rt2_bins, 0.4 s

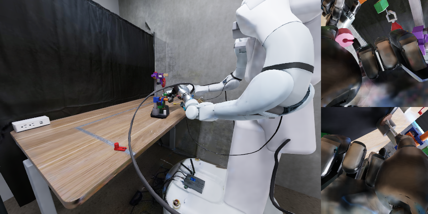R 474 -28 107, -16 89 -43, -99 -14 6, 29, tips -23 -142 244, -21 -180 244, -5 -143 145, 21 -137 143, 37 -147 131. L 369 -6 163, 71 -57 -42, 47 -6 88, 29, tips -43 147 230, -43 188 229, -20 155 132, 0 156 130, 15 166 116. Camera 20 779 294, 52 -82 -26, -84 -54 0

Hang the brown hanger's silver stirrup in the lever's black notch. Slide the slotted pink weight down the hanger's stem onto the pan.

0 126 120 135 150 150 126 167 128 128 128 128 128 128 128 128 128 128 128 128 128 128 128 116 123 165 111 120 124 255 128 128 128 128 128 128 128 128 128 128 128 128 128 128 128
